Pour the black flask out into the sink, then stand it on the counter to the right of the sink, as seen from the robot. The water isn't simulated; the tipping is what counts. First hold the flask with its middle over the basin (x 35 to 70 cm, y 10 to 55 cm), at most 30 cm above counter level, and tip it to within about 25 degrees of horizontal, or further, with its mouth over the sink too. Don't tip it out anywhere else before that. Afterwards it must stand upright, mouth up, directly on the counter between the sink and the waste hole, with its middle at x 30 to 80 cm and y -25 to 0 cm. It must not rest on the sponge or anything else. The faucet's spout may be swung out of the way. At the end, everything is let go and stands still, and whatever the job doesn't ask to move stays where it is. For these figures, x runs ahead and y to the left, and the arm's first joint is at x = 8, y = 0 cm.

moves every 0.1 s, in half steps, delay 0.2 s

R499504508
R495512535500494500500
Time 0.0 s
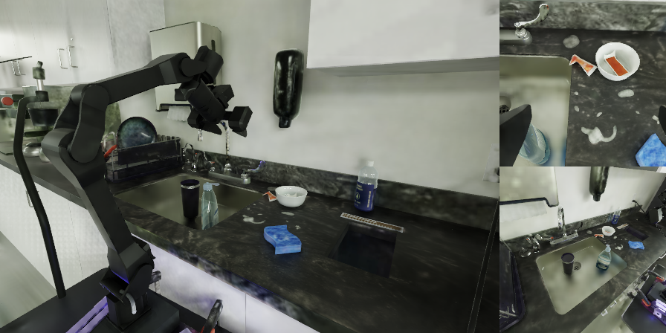C515 R486527432542564564584498446086

R487524568503486499500
R477538598504478500500
R461554624504474500500
R440568638504470500500
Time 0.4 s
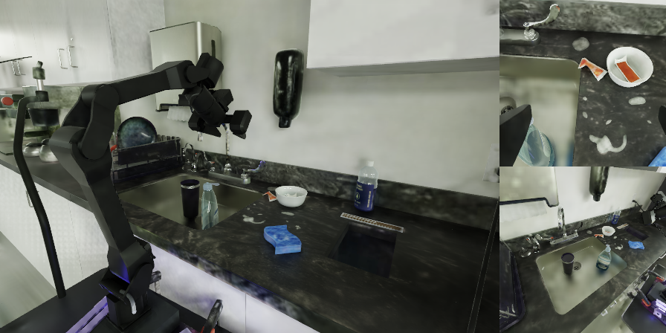C515 R484530441538564567588498452086

R418580642505466498500
R397586638505466498500
R381592626504466500500
R370594609506466500500
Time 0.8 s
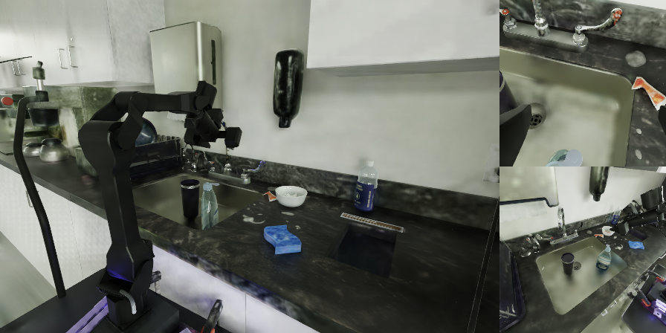C515 R470545468523561576596498472086

R370592587506468500500
R376586566504472500500
R390570546504476501500
R414554529504482501500
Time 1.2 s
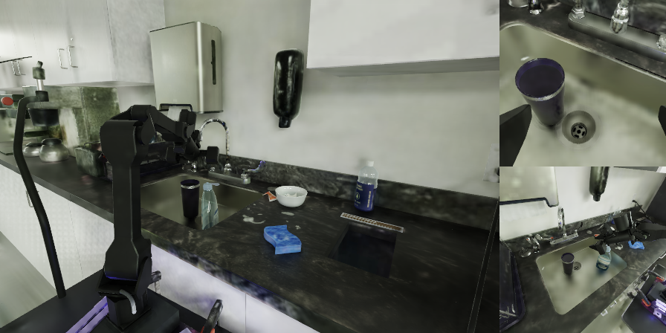C515 R442566489503558581600499498086

R451530515502490501500
R481512505
hold
hold
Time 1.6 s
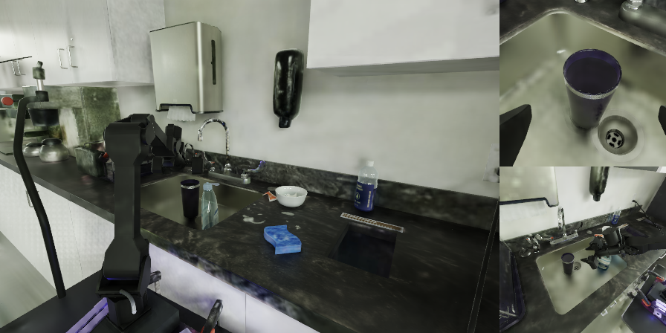C515 R430574492495558582600499507086

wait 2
R502506511503502499500
R502524539508502501500
R502548567515500501500
R502562578519500501500
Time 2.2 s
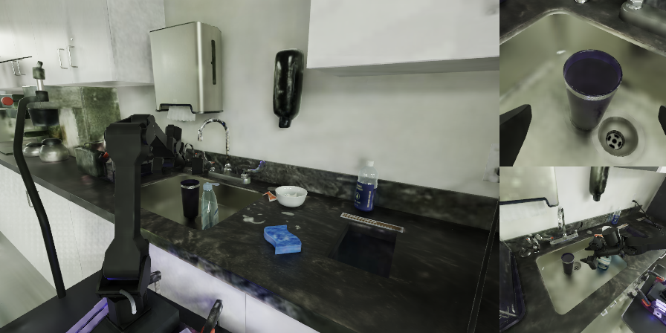C515 R430576496496556583600499506086

R504562568517502500500
R502544546511502500500
R501518520
R499504504
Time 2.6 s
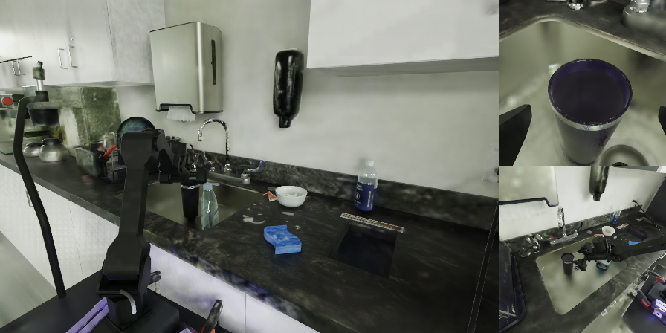C515 R431588508496547588600499505086

hold
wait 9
R499510502502500501500
R499524502
R499530502504500501500
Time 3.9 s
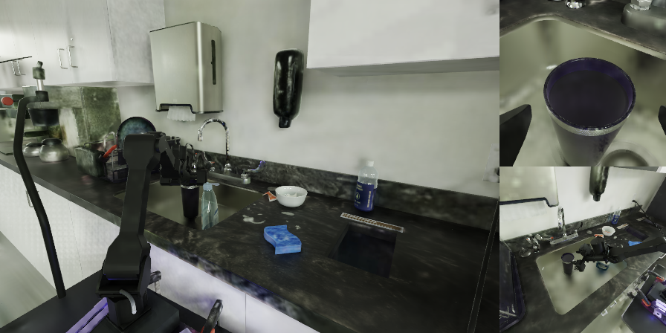C515 R431589509496546589600499505086

R498530506
R497530507504500501500
R497528507
R498530510503500503500
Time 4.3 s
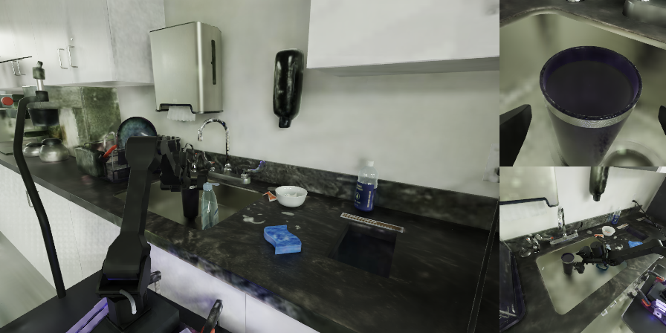C515 R431594510496544590600499504086

R498528512
R499526515504500501500
R499524515
R498520516504500501500
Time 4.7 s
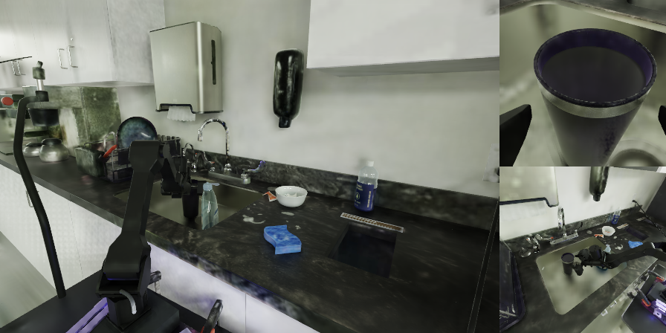C515 R430600512496543590600501504086

R498518516
R497514514
R498512512
R497510514
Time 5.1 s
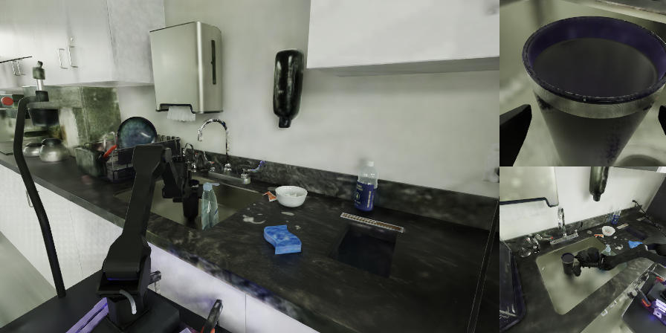C515 R430604515496541591600501504086

R499508515
R499508513
R498510510502500501500
R498506510
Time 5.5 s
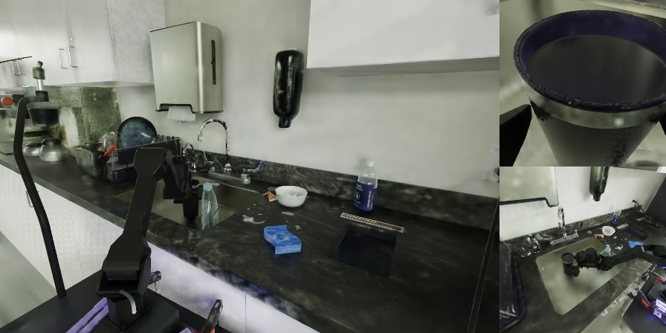C515 R430606517496541591600501504086

R500506506
R499502508
R499504508
R499504508
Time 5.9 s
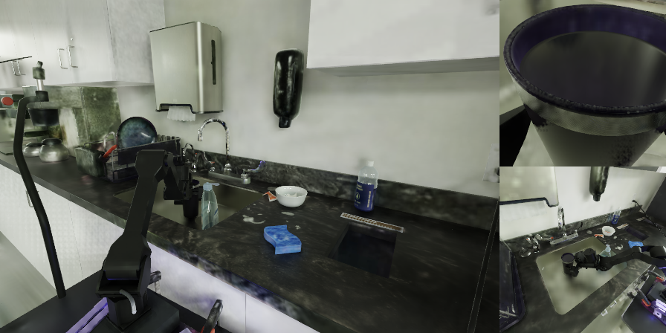C515 R429607519495540592600502504086

R499506508
R499504508
R499504508
R499504508
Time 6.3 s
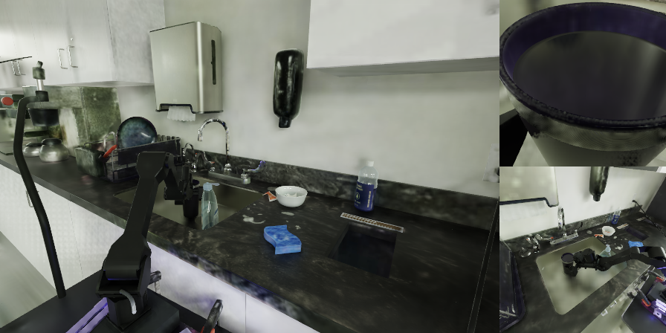C515 R429608520495540592600502504086

R499506508
R499506508
R499504508
R500502506
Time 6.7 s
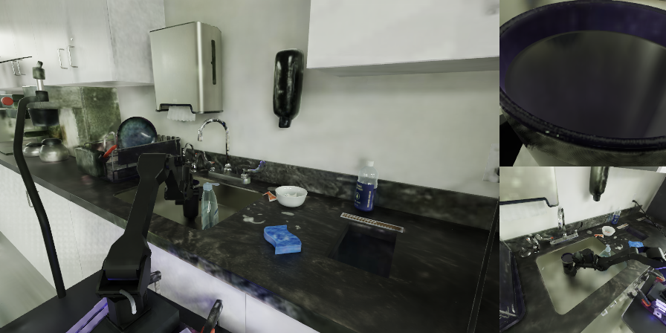C515 R429608522495540592600502504086

R499502502500500500460
R500502500500500500460
R500504500500500500460
R498504499498500499460
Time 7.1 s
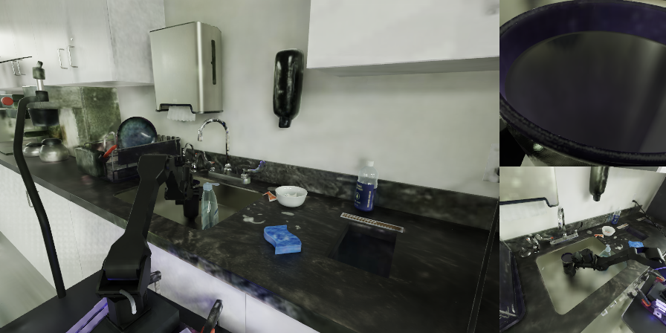C515 R429609523495540592600502504078

R501502498498500499460
hold
hold
hold
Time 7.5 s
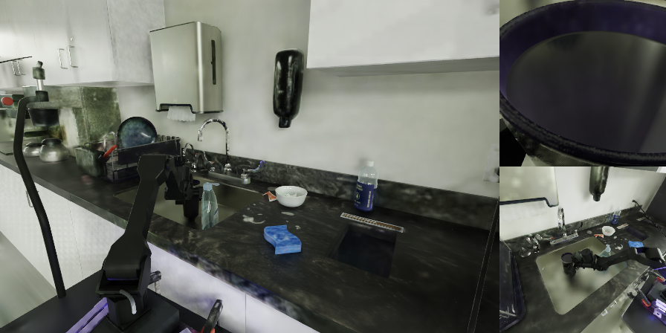C515 R429609523495540592600502504077

hold
R499488497
R500454489
R500412477
R502372460
R501352447
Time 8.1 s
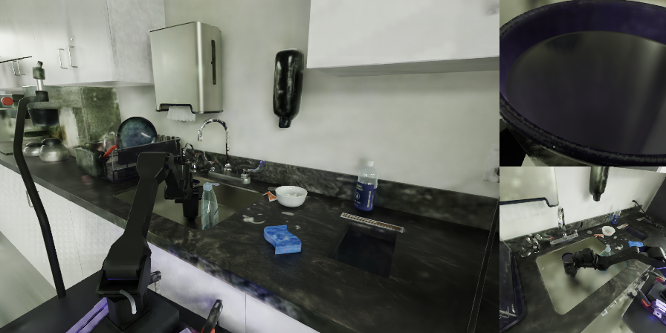C515 R429603520495543590600502504077

R502360434
R503378431502500501460
R504404439502500501460
R502438460502500501460
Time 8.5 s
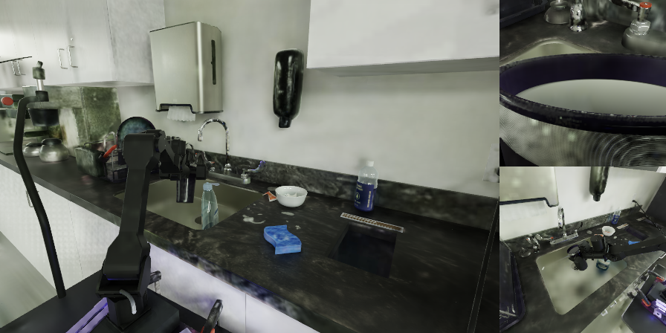C515 R430576509495542591600502504075

R500472483
R501488498
R500490500
R500492500
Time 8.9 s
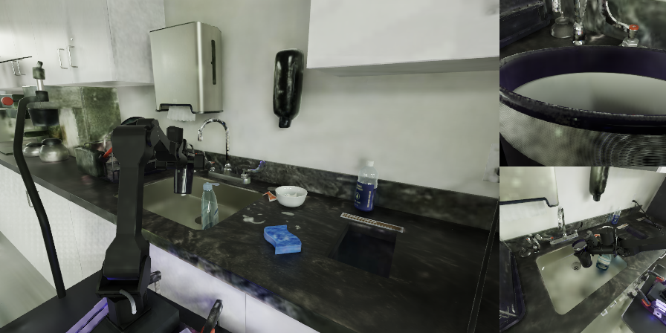C515 R430569504495542591600502504075

R500494500
R499492502
R499492502
R500494500
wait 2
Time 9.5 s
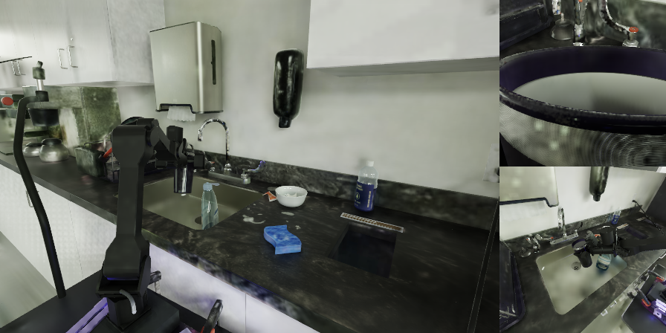C515 R430568504495541591600502504075

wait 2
R501496503504500500490
R500488504513500499490
R499474508524500499490
R499460508532500500490
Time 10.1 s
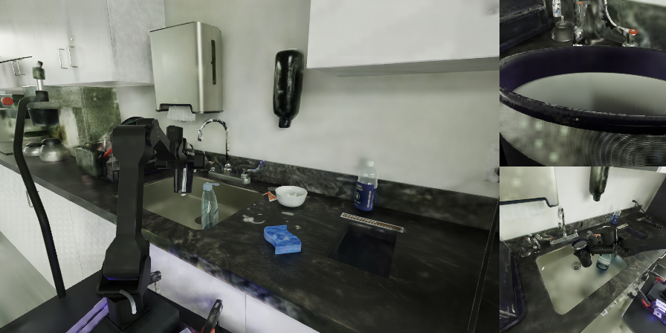C515 R430567504495539592600502504075

R498454506537500499490
R498454499537500497490
R500454494535500498490
R501462492529500498490
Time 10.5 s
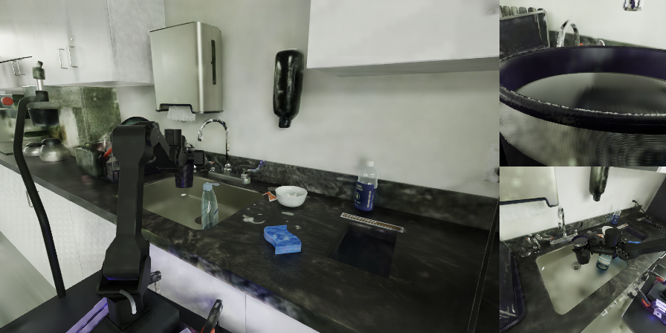C515 R430558506495514599600500505075

R500476494518500498490
R499492497507500498490
hold
hold
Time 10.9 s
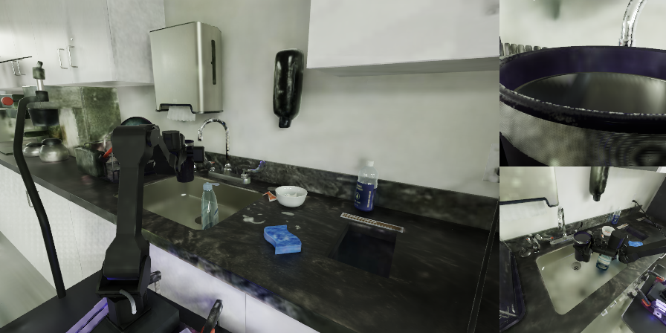C515 R430553505495501600600499505075

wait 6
R500500500498498523490
R500500500498496544490
R500500500497494569490
R500498500498494583490
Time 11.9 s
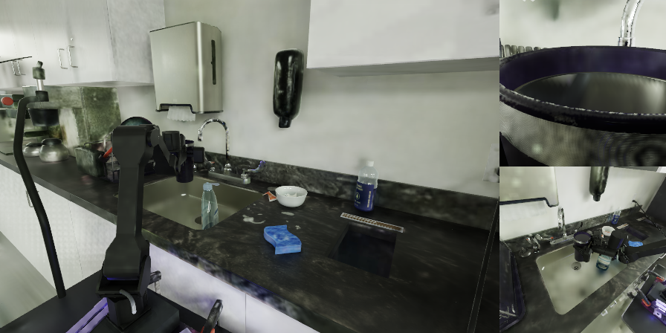C515 R430553505495501600600507505075

R500500500497496591490
R500500500497496591490
R500500500495494590490
R500500500495494590490
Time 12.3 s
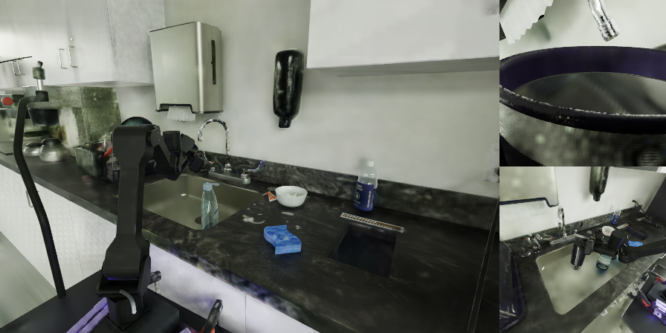C515 R429553505494500600575566505075

R500500500497494591490
R498498499498494589490
R500500500498494589490
R500500500495494590490
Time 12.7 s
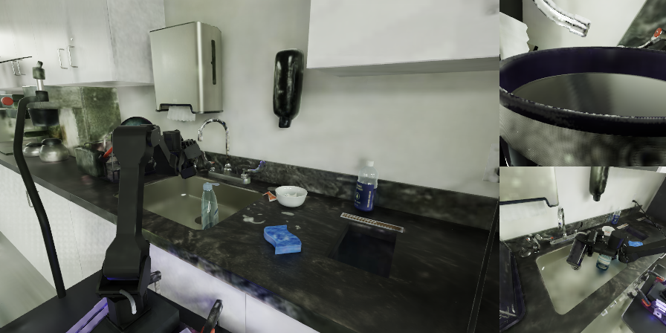C515 R429552505494499600529596503075

R500502500497496569490
R498500499498498549490
R500498500498500521490
R500500500500500506490
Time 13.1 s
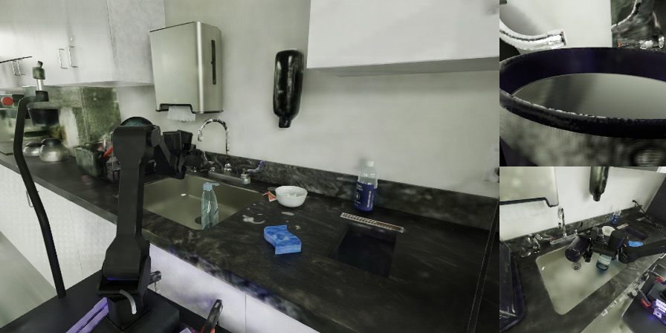C515 R429552505493498600475597500075

hold
hold
R500502500499502474490
R498502499500502449490
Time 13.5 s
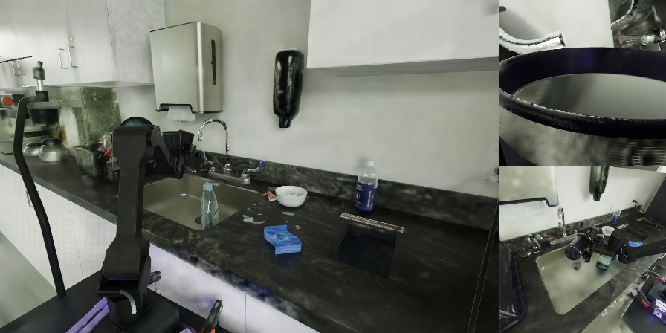C515 R429552505494498600470595500075

R500498500504504418490
R500498500505506399490
R501496498506506391490
R500498500506506391490
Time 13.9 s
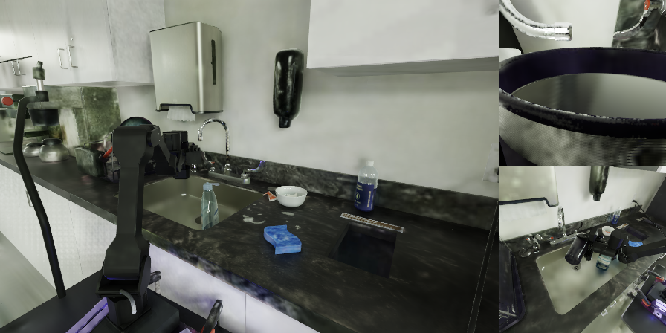C515 R429553505494499600510600501075

R500498500504506394490
R500498500505506393490
R500498500505506393490
R500498500506506391490
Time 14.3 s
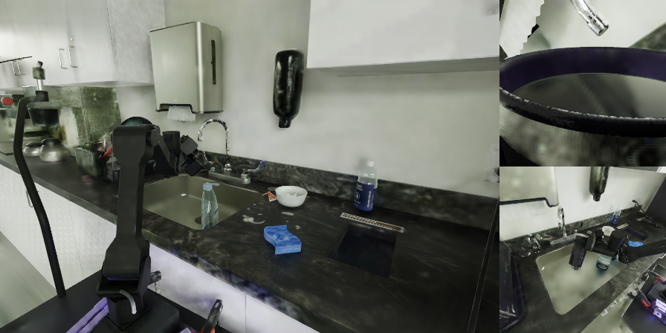C515 R429553505494500600576565504075

R500498500504506418490
R500498500502504445490
R500498500503502475490
R502498501501500492490
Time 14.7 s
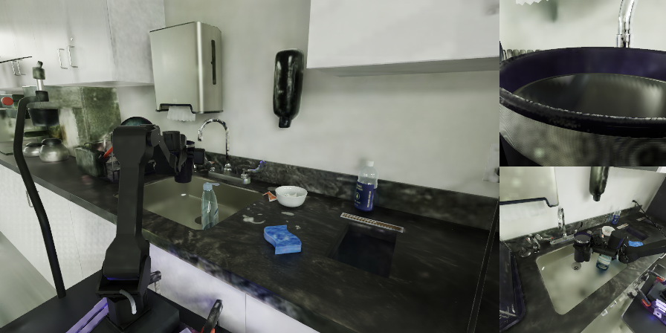C515 R430553505495501600600503505075

R500498500
hold
hold
hold
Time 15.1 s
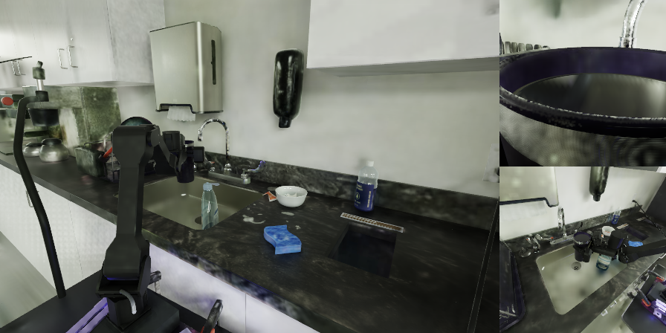C515 R430553505495501600600499505075

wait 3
R518502498500504500490
R564500490500512500490
R627502476500526500490
R679502458500536500490
R712502434500544500490
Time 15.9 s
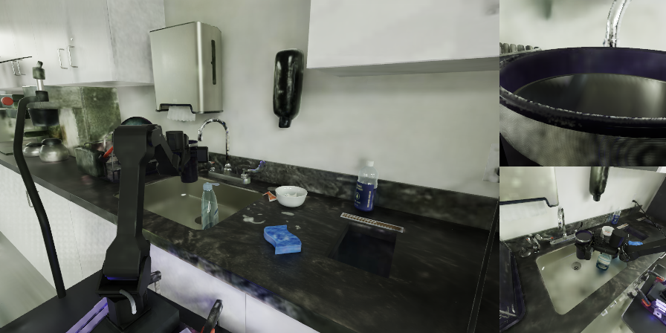C515 R442553503503501600600499497075

R726504409497550501490
R724504385497552501490
R707504368500550500490
R679506363500546500490
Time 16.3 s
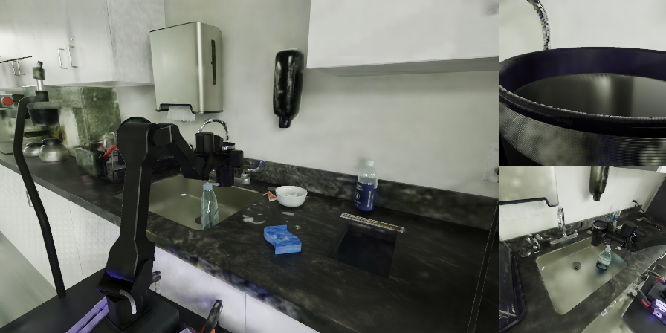C515 R486553486535501594594499465075

R641506372500540500490
R600506397499532502490
R557504436499520502490
R521502474500508500490
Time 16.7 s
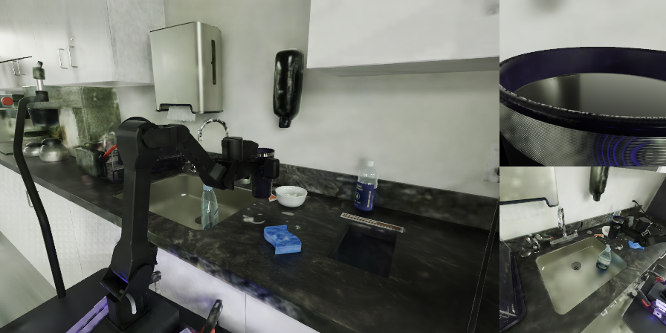C515 R517553461561501579579499439075

R501502496
hold
hold
hold
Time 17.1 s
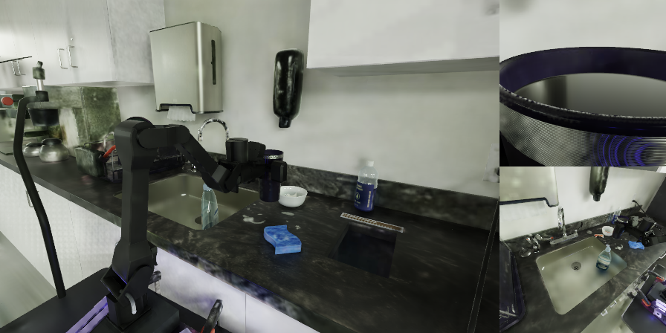C515 R520553458564501577577499436075

hold
R500512500
R503522499
R500526500
R499524502
R500520500
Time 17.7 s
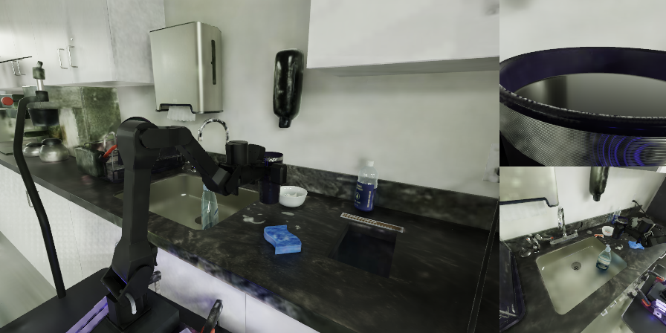C515 R520556458563501577577499437075

R500518500
R500514500
R500514500
R500512500
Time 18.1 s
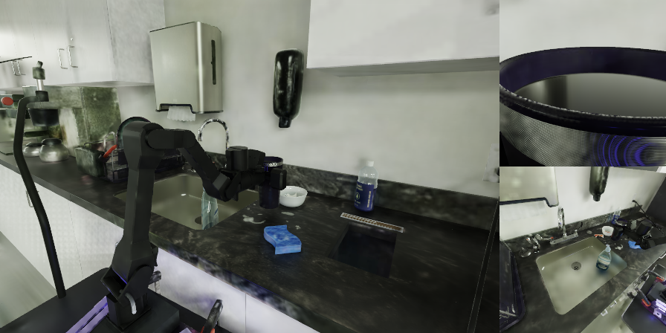C515 R520559458563501577577499437075

R500514500
R500512500
R500510500
R500510500
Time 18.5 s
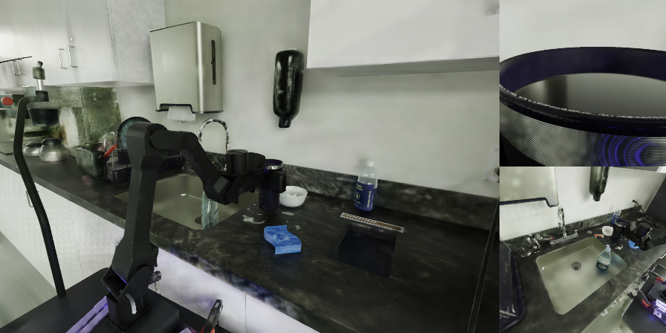C515 R520562458563501577577499437075

R498510499
R498510499
R500510500
R500510500
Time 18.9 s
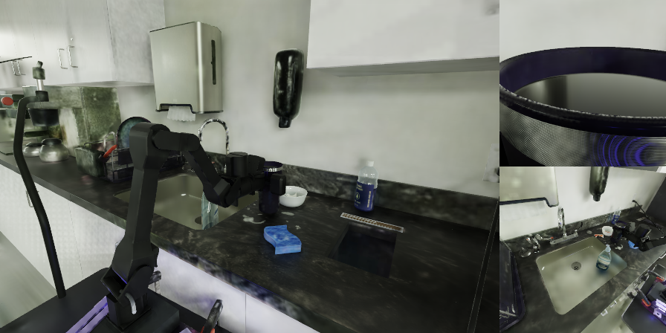C515 R519564458563501577577499437075

R500510500
R500510500
R500510500
R500510500
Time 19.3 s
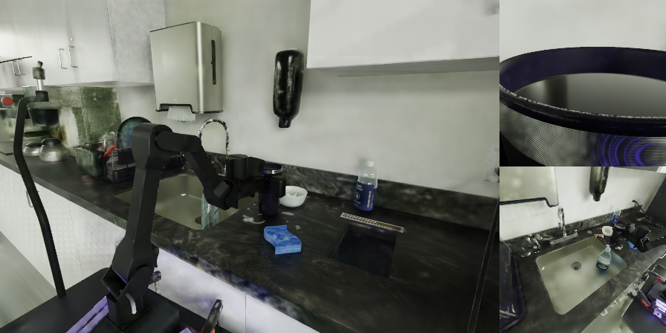C515 R519565458563501577577499437075

R500508500
hold
R500504500
R500504500
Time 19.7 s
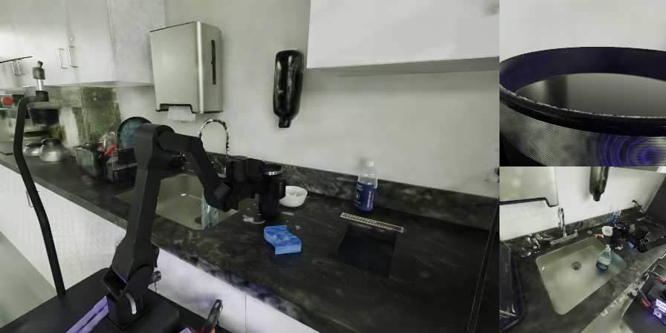C515 R519566458563500577577499437075

R500504500
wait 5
R500502500498500499514
R500502500498500499513
R500502500500500500512
hold
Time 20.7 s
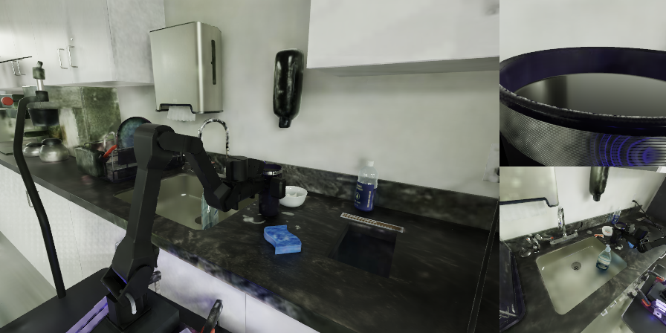C515 R520566457563500577577499437080

hold
hold
hold
hold
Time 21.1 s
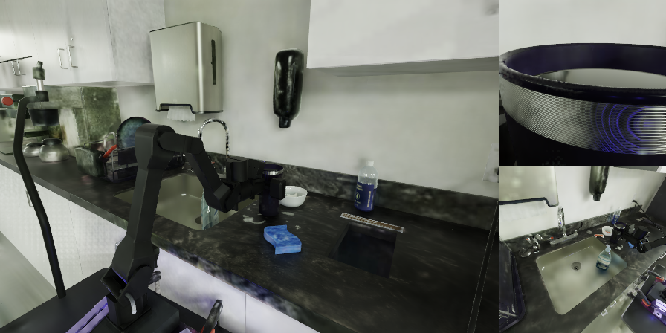C515 R519567457563501577577499437085

R493498491
R484496481
R480498475
R481496478
R484498481
R484496481
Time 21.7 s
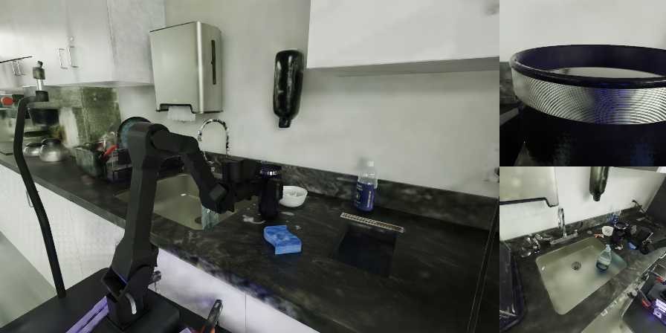C515 R516566453564500577577499436085

R483494478
R481492478
R481492478
R483494478
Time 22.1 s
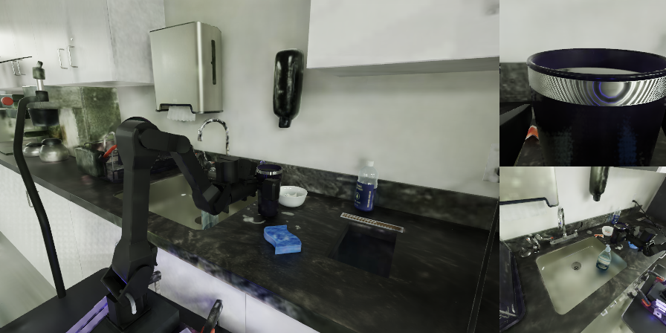C515 R513565450563500577577499437085

R483492478
R486494482
R487488484
R487482484
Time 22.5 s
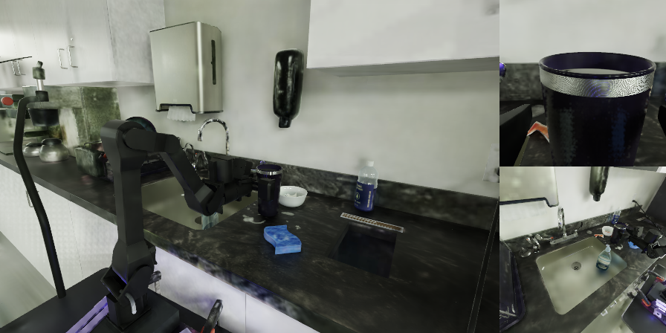C515 R510563446563500577577499437085

R485480483
R486482482
R486480482
R487480484
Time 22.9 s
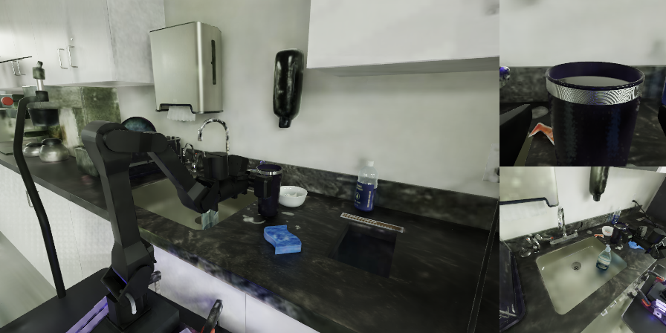C515 R507560442563500577577499437085

R488478482
R490484488
R496494494
hold
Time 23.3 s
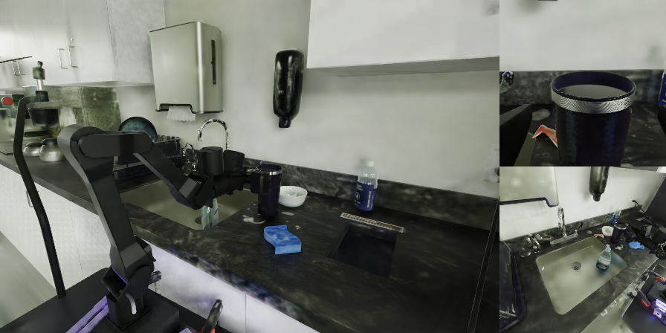C515 R504555439563500577577499437085

hold
hold
hold
hold
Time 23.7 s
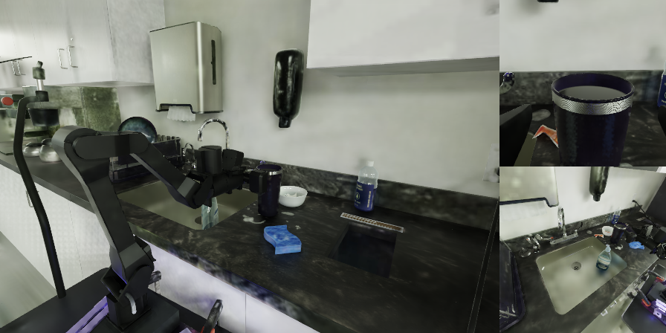C515 R504555439563500577577499437085

hold
hold
hold
hold
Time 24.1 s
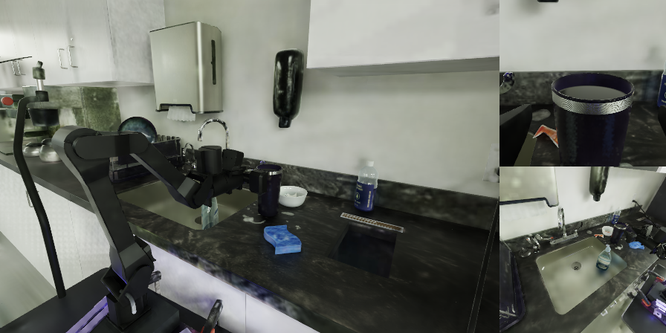C515 R504555439563500577577499437085

hold
hold
hold
hold
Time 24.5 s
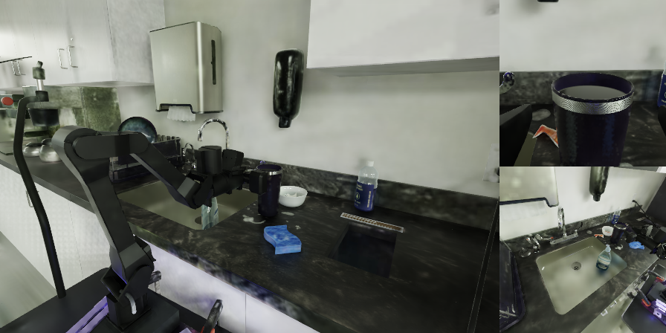C515 R504555439563500577577499437085

done
